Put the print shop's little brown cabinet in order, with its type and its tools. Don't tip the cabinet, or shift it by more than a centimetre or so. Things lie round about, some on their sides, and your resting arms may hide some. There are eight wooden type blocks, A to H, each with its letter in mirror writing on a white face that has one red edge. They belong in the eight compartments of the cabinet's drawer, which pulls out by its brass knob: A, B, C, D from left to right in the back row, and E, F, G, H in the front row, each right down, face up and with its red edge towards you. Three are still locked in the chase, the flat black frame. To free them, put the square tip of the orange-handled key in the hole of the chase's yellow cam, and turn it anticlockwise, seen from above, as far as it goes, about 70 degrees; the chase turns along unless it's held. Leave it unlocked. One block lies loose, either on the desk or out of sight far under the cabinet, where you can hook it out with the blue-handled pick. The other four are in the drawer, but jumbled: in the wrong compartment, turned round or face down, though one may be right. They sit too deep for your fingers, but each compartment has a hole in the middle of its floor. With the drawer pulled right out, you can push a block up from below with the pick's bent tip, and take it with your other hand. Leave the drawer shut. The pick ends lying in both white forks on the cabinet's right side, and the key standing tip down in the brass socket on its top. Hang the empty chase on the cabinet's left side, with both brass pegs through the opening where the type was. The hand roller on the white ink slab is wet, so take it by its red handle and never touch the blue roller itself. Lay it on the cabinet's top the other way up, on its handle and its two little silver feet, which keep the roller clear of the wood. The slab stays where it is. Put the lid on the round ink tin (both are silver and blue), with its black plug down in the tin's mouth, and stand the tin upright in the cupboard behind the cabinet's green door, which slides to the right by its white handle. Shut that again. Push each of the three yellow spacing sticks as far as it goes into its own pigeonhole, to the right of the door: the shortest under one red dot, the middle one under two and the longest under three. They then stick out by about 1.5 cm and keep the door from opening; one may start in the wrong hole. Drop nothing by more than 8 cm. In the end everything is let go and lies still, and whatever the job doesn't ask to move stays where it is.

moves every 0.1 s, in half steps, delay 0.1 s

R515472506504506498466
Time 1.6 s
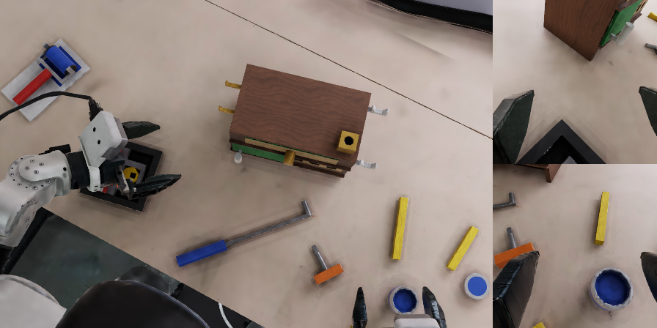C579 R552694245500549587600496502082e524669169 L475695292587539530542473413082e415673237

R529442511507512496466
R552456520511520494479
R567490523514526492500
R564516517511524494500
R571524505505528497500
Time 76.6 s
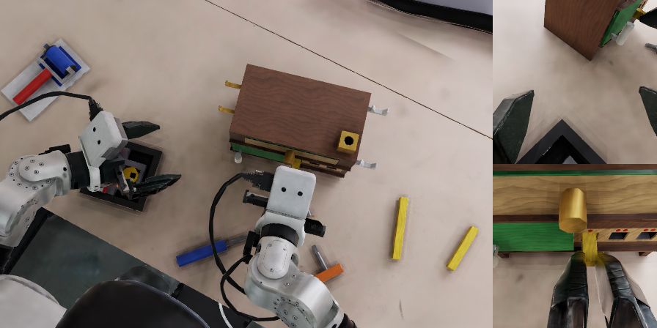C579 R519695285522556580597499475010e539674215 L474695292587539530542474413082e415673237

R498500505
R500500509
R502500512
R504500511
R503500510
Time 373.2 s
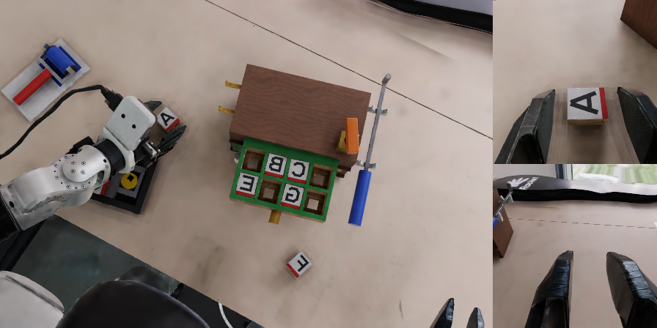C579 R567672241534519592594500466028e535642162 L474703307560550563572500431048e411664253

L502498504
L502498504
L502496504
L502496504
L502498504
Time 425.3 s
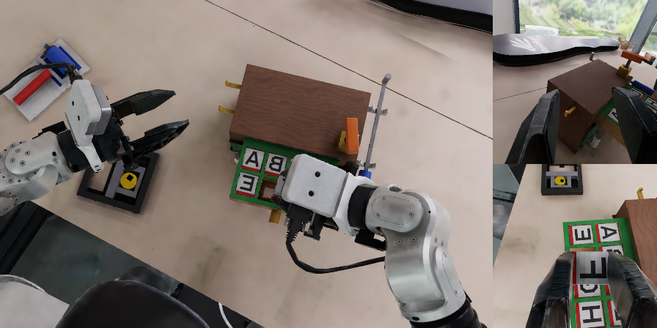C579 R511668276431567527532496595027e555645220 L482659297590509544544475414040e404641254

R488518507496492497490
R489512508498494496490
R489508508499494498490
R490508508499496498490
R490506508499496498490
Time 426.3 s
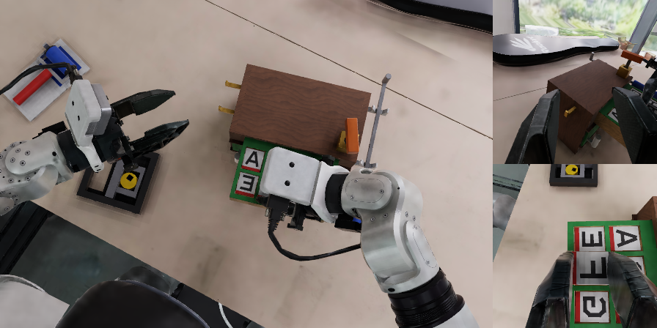C579 R507676277431570517525501597027e552647226 L482659297590509544544475414040e404641254

R498492505
R498492505
R500492504
R500494504
R500496504
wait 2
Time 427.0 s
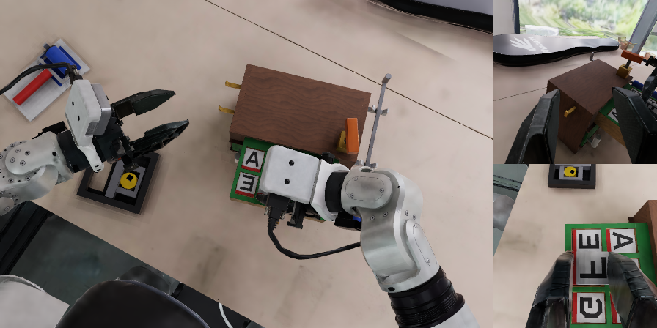C579 R507675277431570518525499597027e552647226 L482659297590509544544475414040e404641254

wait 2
R502504499497500499490
R504508498496498497490
R504508498
R501508497
R501506497
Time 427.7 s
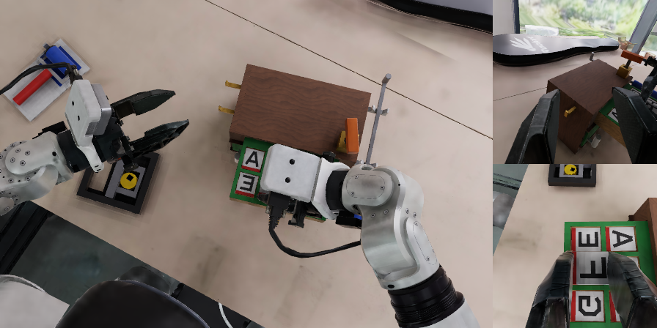C579 R507675277431571517524500597027e552647227 L482659297590509544544475414040e404641254

R501506497
R501508497
R501510497
R501512497
R501514497
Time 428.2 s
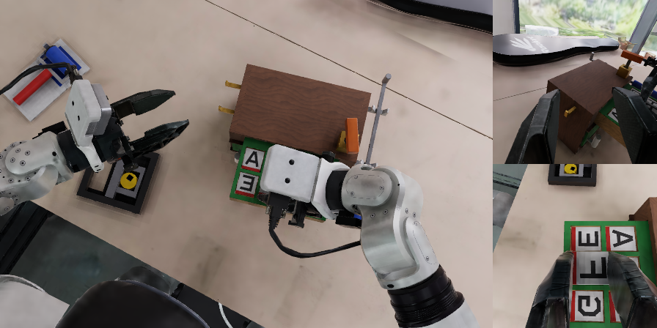C579 R507676277431571517523500597027e552647227 L482659297590509544544475414040e404641254

R499516498
R498516496
R500516496
R501516497
R500512496
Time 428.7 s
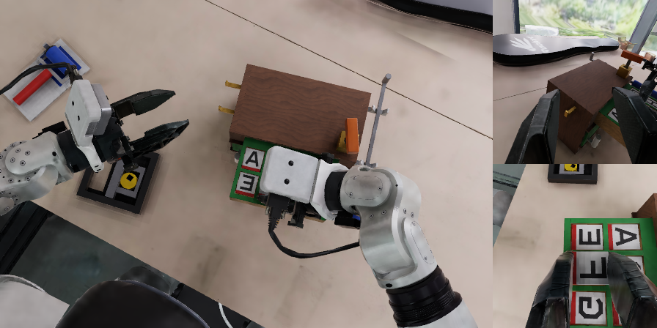C579 R507678277431571516523500597027e552648226 L482659297590509544544475414040e404641254

R501508497
R501506497
R500506496
R500506496
R501506497
hold
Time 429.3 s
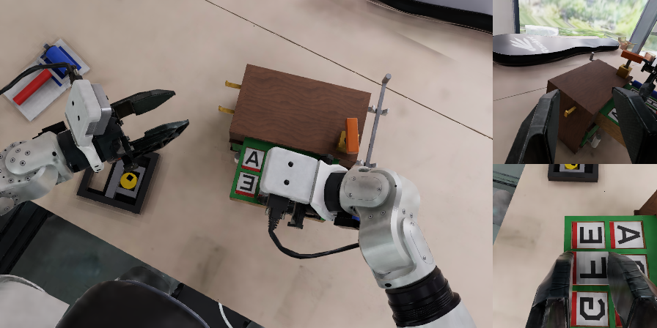C579 R507678277431571516523500597027e552648226 L482659297590509544544475414040e404641254

hold
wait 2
R500500500500500500514
R500500500500500500514
R500500500500500500512
hold
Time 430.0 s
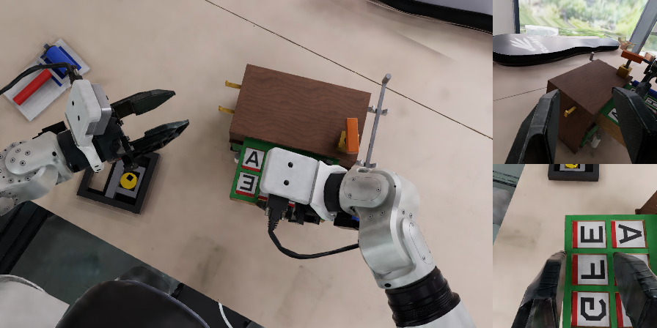C579 R507679277431571516524501597040e552648226 L482659297590509544544475414040e404641254

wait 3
R502492499
R504484500
R506468499
R507454501503502501500
R510458497508516510500
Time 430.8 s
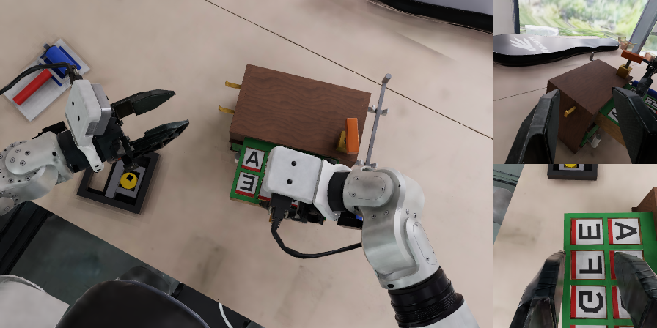C579 R509676277432572517524500597040e552647225 L482659297590509544544475414040e404641254

R511470494511528517500
R511480494515534519500
R507484496518534520500
R505486497518534520500
R506488499518536520500
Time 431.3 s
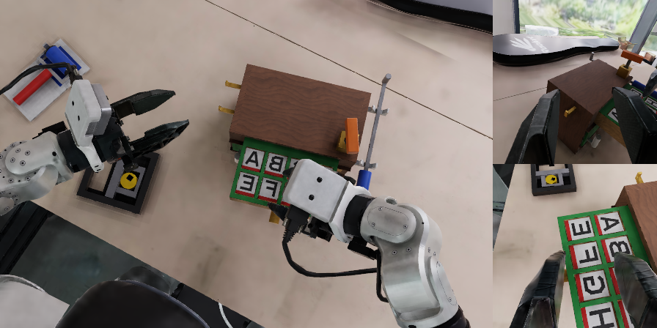C579 R513673275431561540548497588040e555650214 L482659297590509544544475414040e404641254

R508488498520536519500
R510490497520536519500
R509488495519536517500
R509486495519536517500
R510488490516536516500
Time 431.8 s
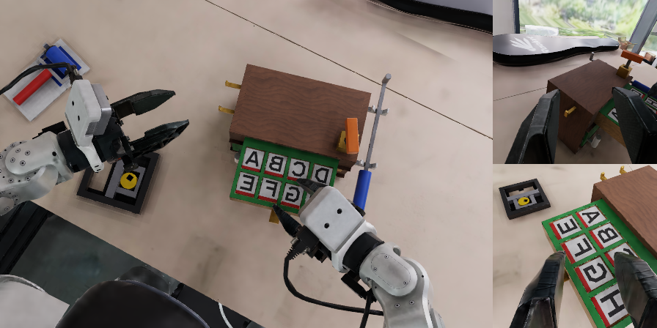C579 R515674274439548562570496572040e554655202 L482659297590509544544475414040e404641254

R514490488516538516500
R514492483512538514500e476524440
R514492479509540513500e472522440
R513498466503540510500
R514506456499538507500
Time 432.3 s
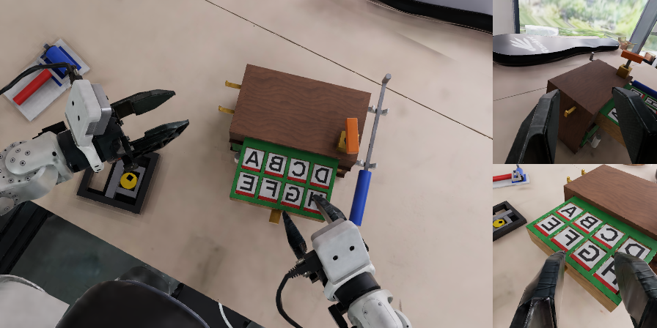C579 R520675270457538582589500546040e550659189 L482659297590509544544475414040e404641254

R507502467500524504500
R497506479497502499500
R489514483493486495500
R487528480487482493500
R489528481488486495500
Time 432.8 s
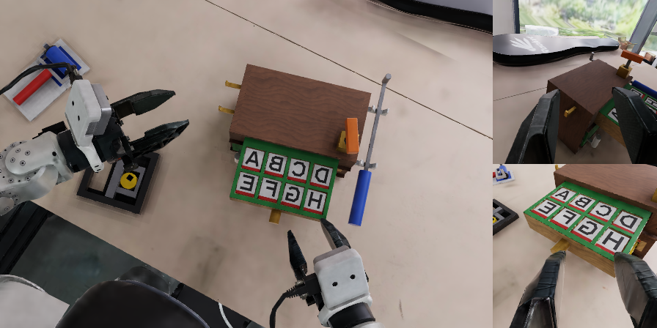C579 R521677264465540585593501538040e547658181 L482659297590509544544475414040e404641254

R491520487492490498500e508482498
R493516495494490497500e510484506
R493518499494488497500
R490518503492488498500
R495524503491486496500
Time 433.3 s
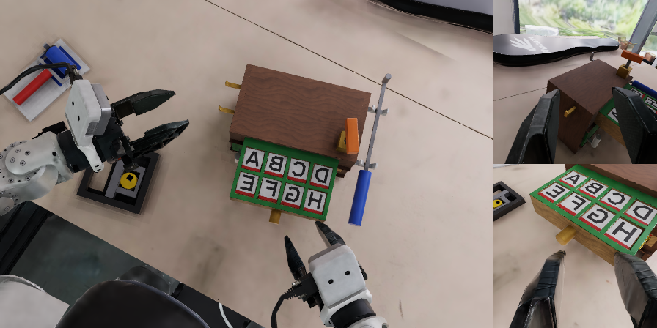C579 R520680264460545580589499545040e549656183 L482659297590509544544475414040e404641254

R494524501489486497500
R496522497490492499500
R497516495493496499500
R496510493
R497506495
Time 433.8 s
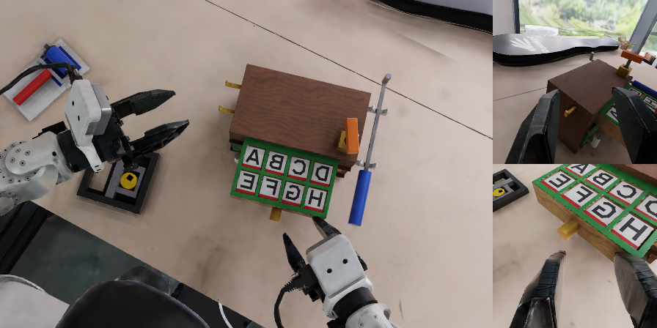C579 R520682265456549576586499551040e550656186 L482659297590509544544475414040e404641254

R495506496
R495504496
R498504496
hold
hold
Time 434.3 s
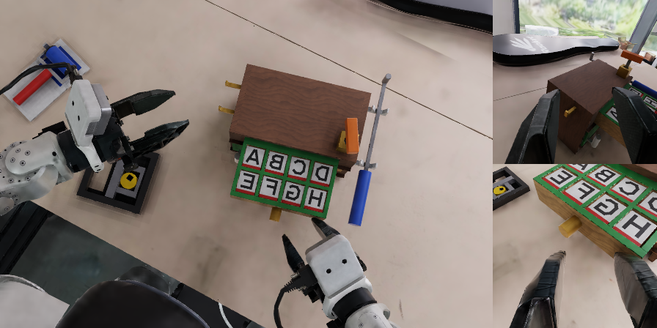C579 R520683264456549575586500551040e550656186 L482659297590509544544475414040e404641254

hold
R499500498500500500461
R499500498500500500461
R499500498500500500474
R500500500500500500494
hold
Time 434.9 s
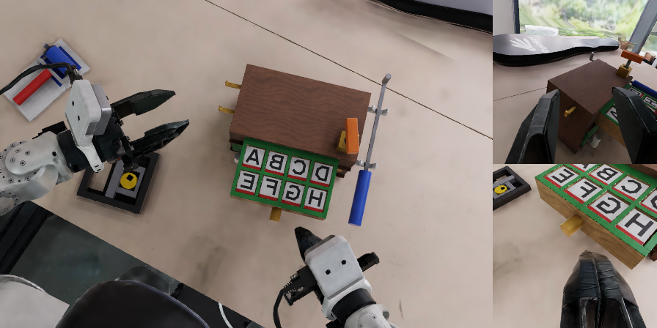C579 R519683264455549575586500551000e550656186 L482659297590509544544475414040e404641254

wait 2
R500500509
R502500517
R505504522
R504508520
R508506532
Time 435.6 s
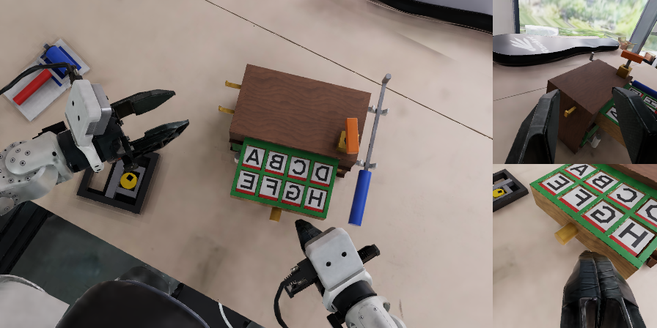C579 R520683267455549575586499552000e551657189 L482659297590509544544475414040e404641254

R511506542
R515506549
R515508549500502500500
R515508549
R513506545
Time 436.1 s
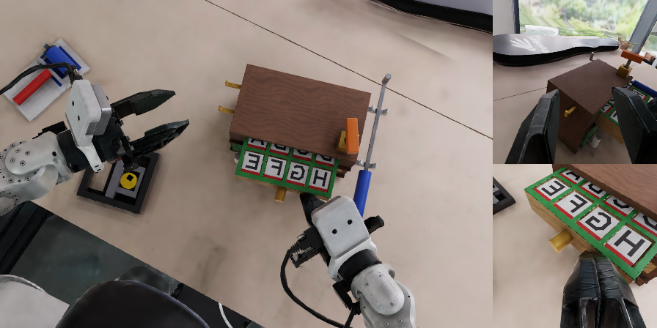C579 R521683277454548575585500552000e552660199 L482659297590509544544475414040e404641254

R512504534
R511504528
R509502525
R509500525
R508500523
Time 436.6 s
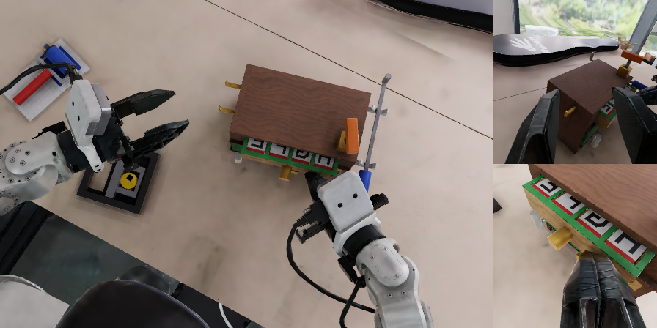C579 R523684283454549575585500552000e551661204 L482659297590509544544475414040e404641254

R507498521
R504498516
R504496516
R505496518
R505496518
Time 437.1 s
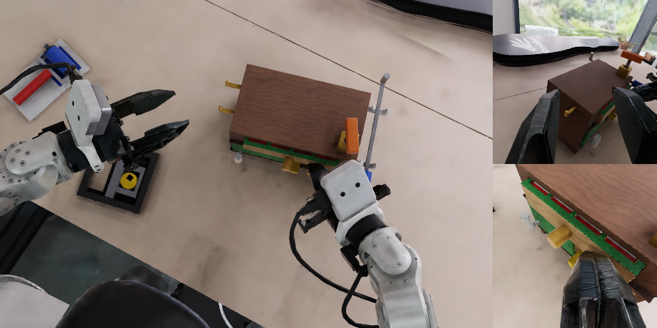C579 R524684286455549574585500552000e551662207 L482659297590509544544475414040e404641254

R505494513
R502494508
R501494506
R501492506
R501492506
R501494506
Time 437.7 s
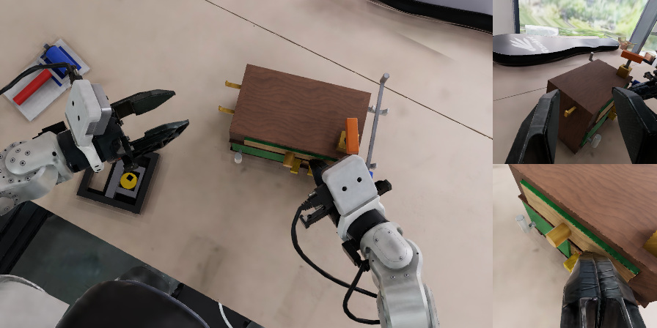C579 R524684287455549574585500552000e551662208 L482659297590509544544475414040e404641254

R500496504
R500496504
R501496502
hold
hold
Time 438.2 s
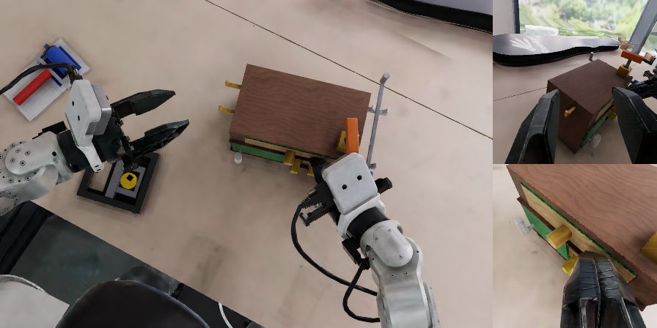C579 R524684287455549574586500552000e551661207 L482659297590509544544475414040e404641254

R503488473 L500500500500500500491
R504476445 L500500500500500500491
R500472434 L500500500500500500494
R494456439 L495506498506510506500
R496442447 L489512497510520510500
R497444454 L486512499514522513500
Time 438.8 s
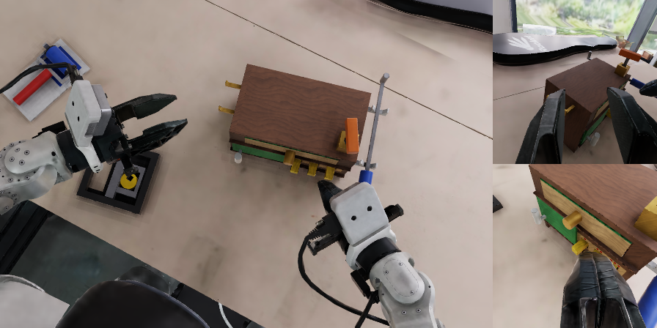C579 R527678278457549576586498551000e553658200 L482660296591509541542477412032e404641254

R479494475 L486512499517524514500
R464540497 L483514498519526514500
R463558504 L484514500516524512500
R479544500 L483514498518526513500
R493524495 L482516496519532514500
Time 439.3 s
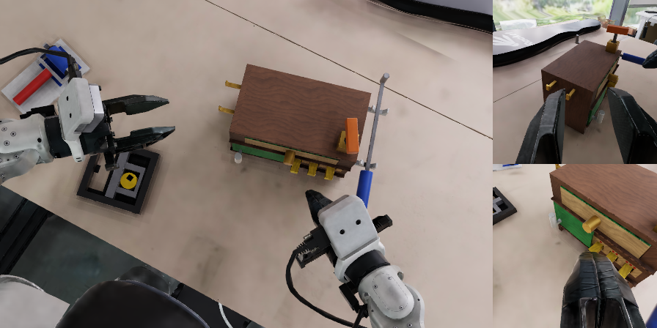C579 R522678275455547576586499551000e553658197 L479663295596515523524491403032e404639255

R496514493 L477522496521534518500
R496512493 L476524497522534520500
R496512493 L475526496522534520500
R496512493 L475528496520536521500
R497508495 L472528495520536521500
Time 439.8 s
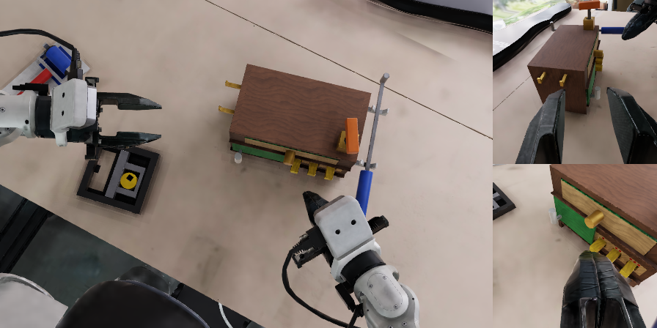C579 R522679275456548576586499551000e552659197 L475666294597524502500507400032e406640258

R498504496 L470530496520536521500
L470530496520534519500
L473530497520534519500
L472530495519534522500
L470530496519534522500
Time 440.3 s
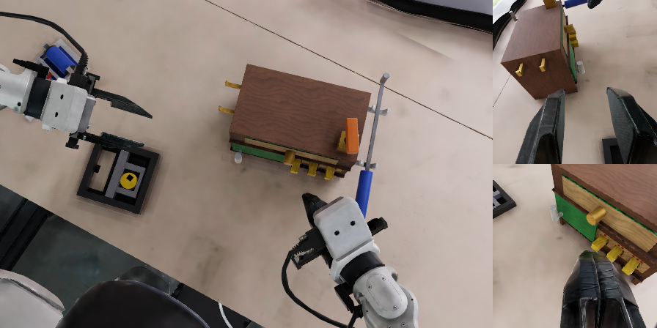C579 R521680275455549575586499551000e552659197 L470671292590538480470521407032e408644262

L470530496519534522500
L471528497520534519500
L472526495520536519500
L472526495520536519500
L473526497520536521500
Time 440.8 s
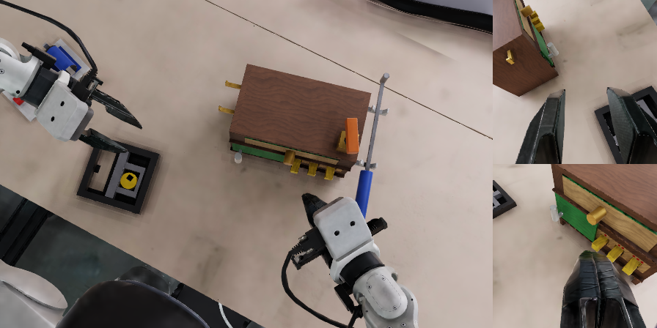C579 R521680274455549575586499551000e552659197 L465677291576554463443528423032e412647266

L471526497522534520500
L471524497521534518500e515478524
L470524496520536519500
L470524496520536519500
L473528492517534518500
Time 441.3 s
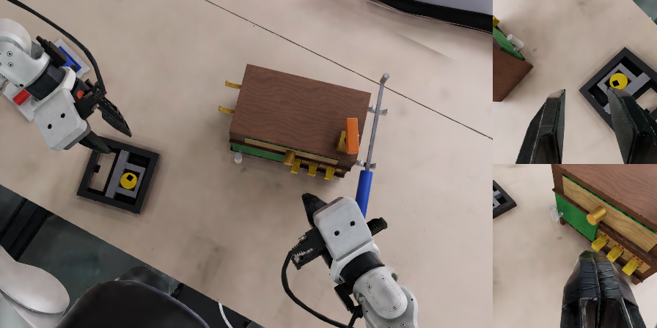C579 R521680274455549575586499551000e552659197 L460681290555571456420530448032e416645271

L469526494518534520500
L469526497520534521500
L469524497520534521500
L469526497520534519500
L472522499521536518500
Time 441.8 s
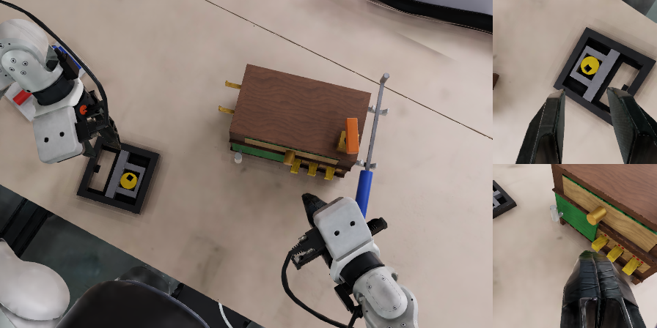C579 R521680274455549575586499551000e552659197 L454687289533583455406524475032e419642274

L474522498521538518500
L477520499521538518500e508484507
L479518500521538518500e507480508
L474522498522536520500
L469528494520536521500
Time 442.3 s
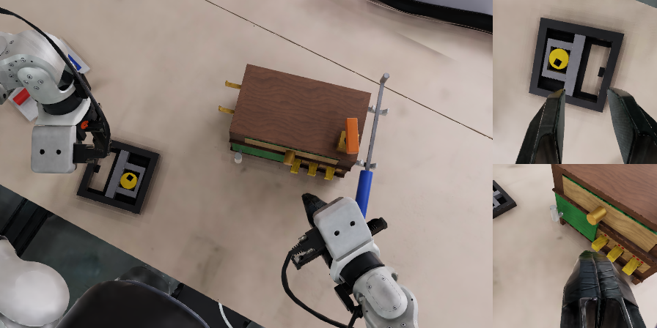C579 R521680274455549575586499551000e552659197 L449692288507593465401511509032e420640275

L481516499514524513500
L490514503510514506500
L495514503506508503500
L496516502506508503500e504494503
L499514503505508502500e505492504
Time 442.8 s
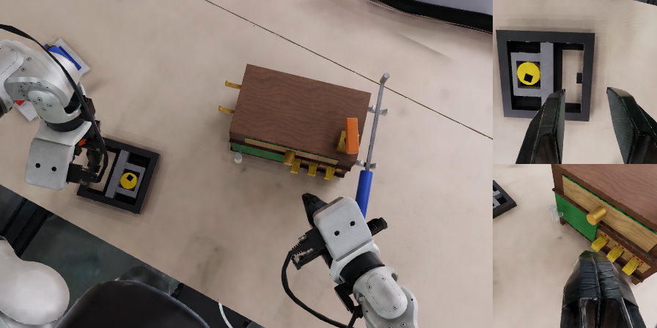C579 R521680274455549575586499551000e552659197 L446696288496596471403503523032e419640275

L494516501505506504500
L490518499505506504500
L494516501506506503500
L497510504505504502500
L503502505
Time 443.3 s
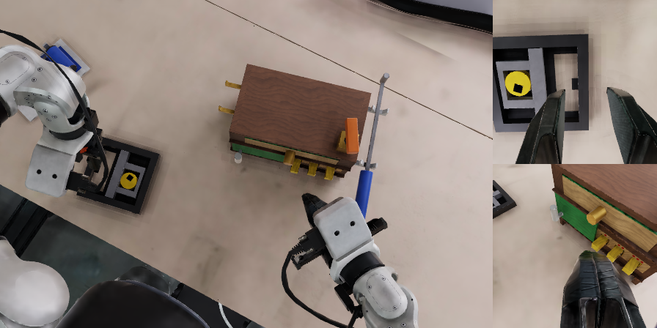C579 R521680274455549575586499551000e552659197 L444699287492596475404499528032e420640275

L505500504
L504498503
L505498504
L504498503
L504498503
L504498503
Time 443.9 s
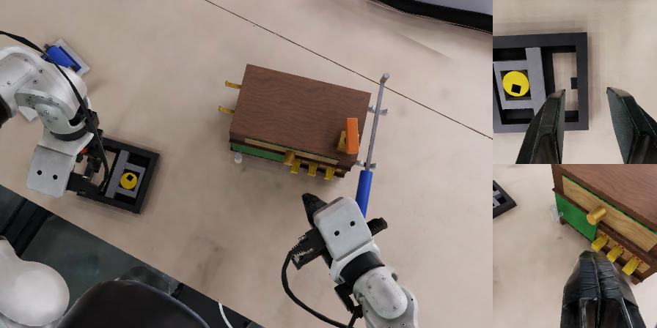C579 R521680274455549575586499551000e552659197 L444699287492597475404499528032e420640275

hold
hold
hold
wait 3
L499512498
L500520496497498499500
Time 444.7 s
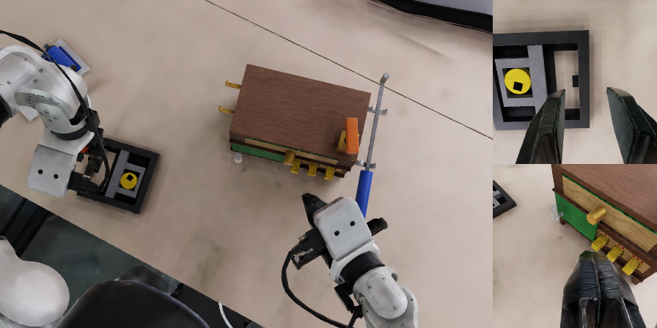C579 R521680274455549575586499551000e552659197 L445699287493597475404500528032e420640275

L498524496
L495516498
L493516499
L492518498
L493520499
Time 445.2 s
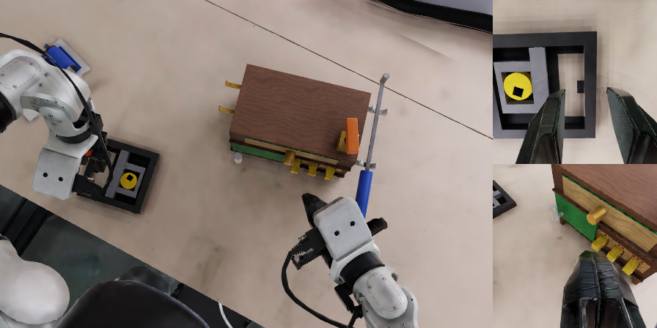C579 R521680274455549575586499551000e552659197 L445703287494596474404501527032e420642275

L495520498
L495516498
L493512499
L493506499
L495504498
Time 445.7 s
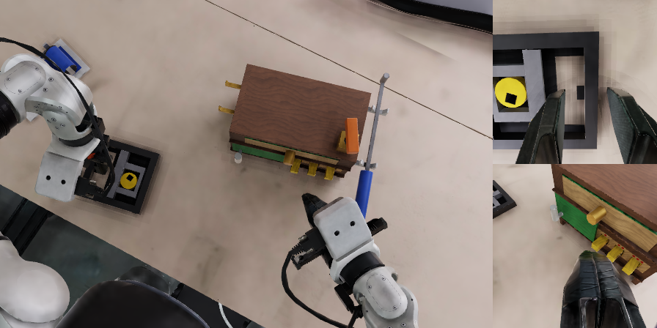C579 R521680274455549575586499551000e552659197 L445705287494596474404501527032e420644275

L493504499
L493504499
L493502499
L497502499
hold
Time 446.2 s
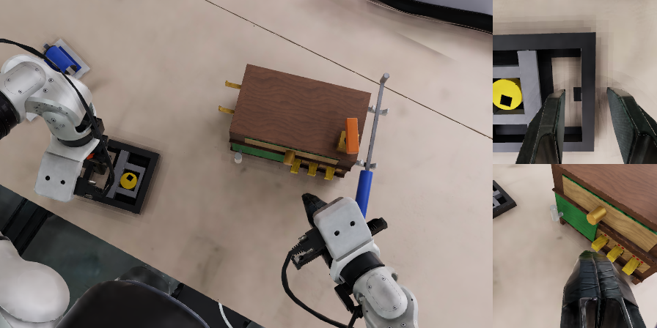C579 R521680274455549575586499551000e552659197 L445706286493596475404500527032e420644275

hold
hold
hold
L502500499500500500469
L502500499500500500469
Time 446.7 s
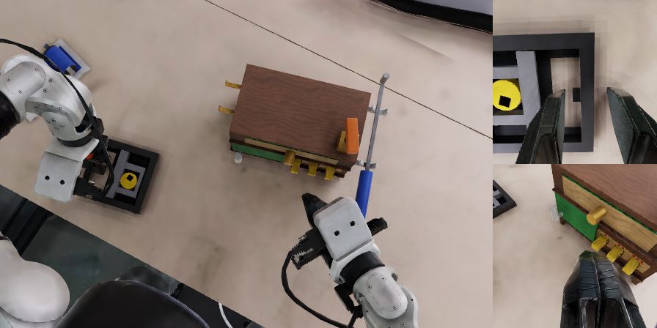C579 R521680274455549575586499551000e552659197 L444706287493596475404500527025e420644275

L500500500500500500482
L500500500500500500492
L500500500500500500492
L500500500500500500491
L500488500
L500476500
L505462502501498497491
L508456502500496496491
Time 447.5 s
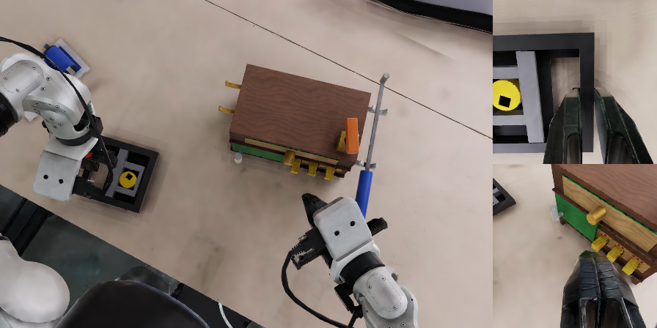C579 R521680274455549575586499551000e552659197 L444704287493597475404500527010e420643275

L527450515497484486491
L542446527497472479491
L551448536496464472491
L551450538496460472492
L550452541498460471491
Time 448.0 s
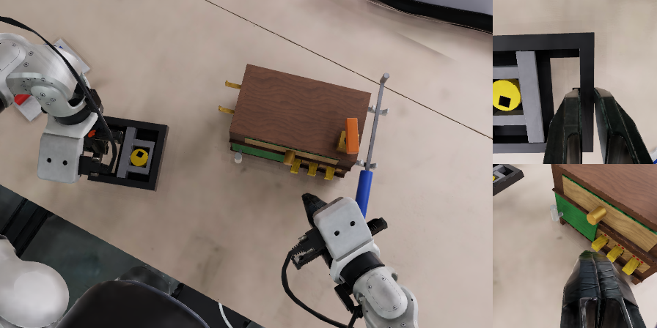C579 R521680274455549575586499551000e552659197 L451694292508596475401511513010e420639276

L552452540497460470491
L553452539497462470491
L555450543499460469491
L556450544499460469491
L557448546501460468491
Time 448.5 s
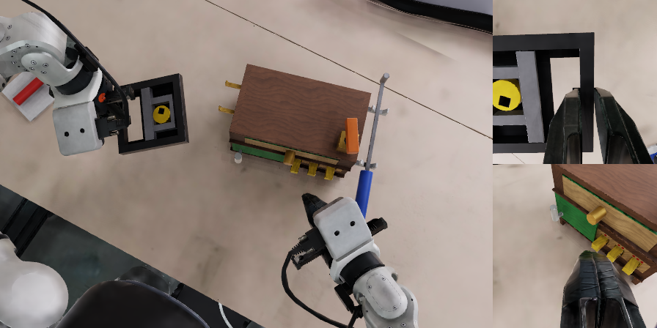C579 R521680274455549575586499551000e552659197 L462684300535592479407531481010e421637277

L557446546501460468491
L557444546498462467491
L554442545496462468491
L554442545495462466491
L553442546496460468491
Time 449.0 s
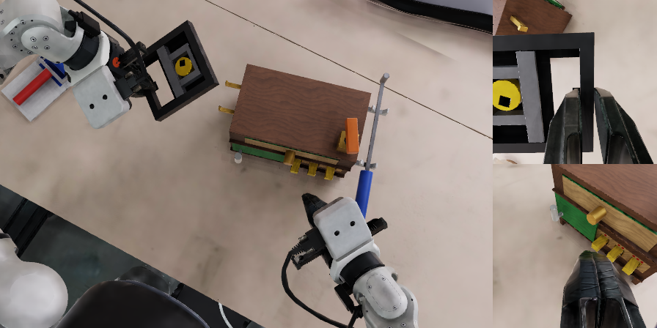C579 R521680274455549575586499551000e552659197 L471677308554583489421545458010e422637277

L554440544496462468491
L551440543493462467491
L551440543492464468491
L548440542491464466491
L547438540491464466491
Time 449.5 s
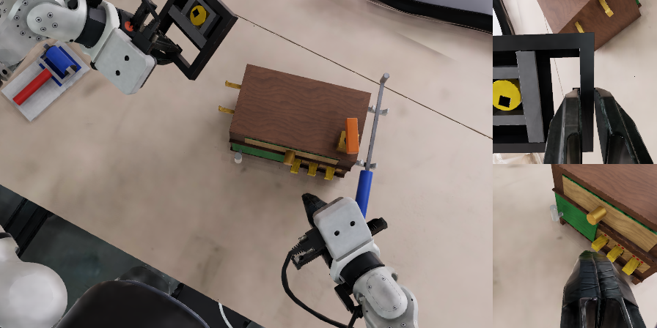C579 R521680274455549575586499551000e552659197 L480668318570571503447555436010e423636278

L543440540489464467491
L542438539487464468491
L539440538485464469491
L535442535484466470491
L532448533480468472491
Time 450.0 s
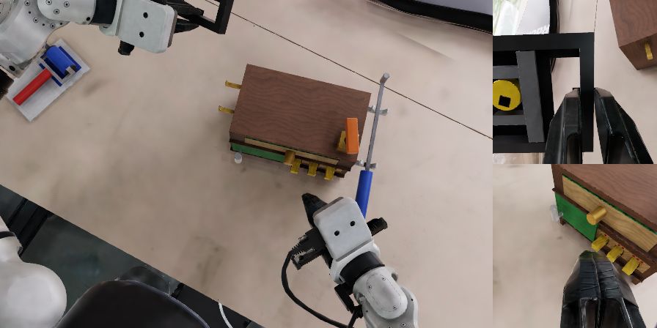C579 R521680274455549575586499551000e552659197 L488659326580558517478554419010e425636279

L526450531478468473491
L516460521487478480491
L508470511495490487491
L506474503502498492491
L506476503503500494491
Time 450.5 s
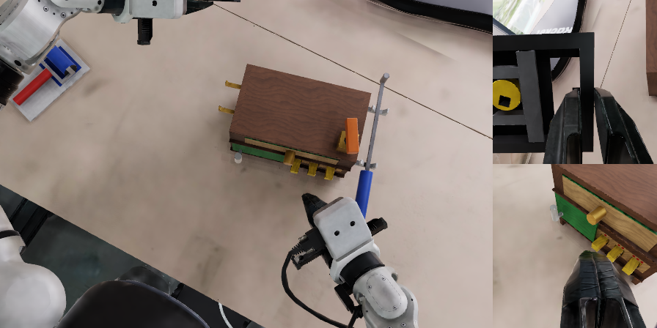C579 R521680274455549575586499551000e552659197 L491655330582552524497545411010e427636280

L505478502503500494491
L505476502505500493491
L505482502504500495491
L503486501
L502492499
